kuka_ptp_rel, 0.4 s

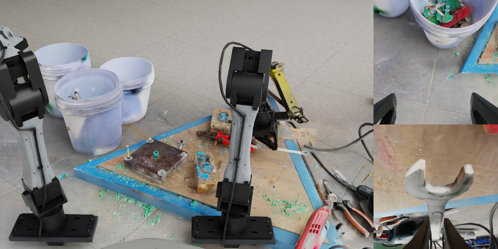R joints -12 104 69 -58 29 -87, 287 -373 64, -14 -46 -88, 97 -25 -3, 14. L joints 44 87 102 -92 32 65, 261 359 292, 50 -24 -83, -42 -91 1, 73. Camera -747 -125 835, 83 1 -56, 2 -100 0

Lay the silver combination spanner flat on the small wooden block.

R: PTP_REL {A1 0.00, A2 -0.15, A3 0.14, A4 -0.20, A5 -0.02, A6 0.09}
R: GRIP(0.0)
L: GRIP(74.1)
